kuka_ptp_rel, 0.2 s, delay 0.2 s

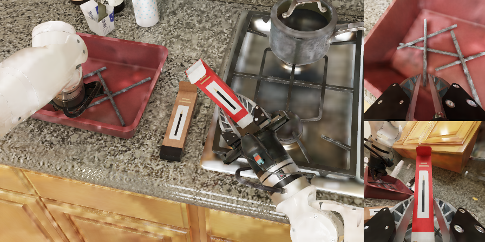R joints -16 -38 -22 -107 32 -16 -50, 556 -31 143, 82 53 20, 36 -76 53, 37. L joints -25 -63 57 -59 -163 41 37, 629 332 34, 34 20 -92, 24 -96 -12, 17. Camera -13 -19 839, 60 9 -79, 6 -100 -7

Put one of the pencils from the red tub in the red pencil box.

R: GRIP(23.8)
L: PTP_REL {A1 1.76, A2 0.14, A3 -1.96, A4 1.59, A5 1.03, A6 0.74, A7 0.62}
L: GRIP(17.4)
